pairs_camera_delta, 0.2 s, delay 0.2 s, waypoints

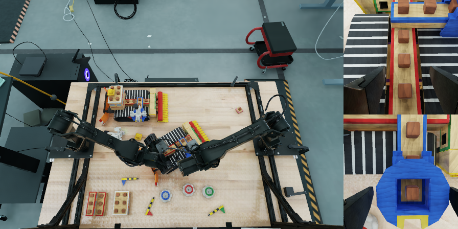R 102 197 911, -13 20 97, 86 -46 21, 79. L -18 169 946, 60 -2 80, 51 78 -36, 49. Camera 1016, 0 -43 -90

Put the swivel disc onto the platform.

R: position x=+4 y=-6 z=-30 rotation rx=-0.4 ry=-0.1 rz=+0.1 grip=+1 | L: position x=-20 y=+0 z=-23 rotation rx=-0.7 ry=-0.1 rz=-0.4 grip=+1
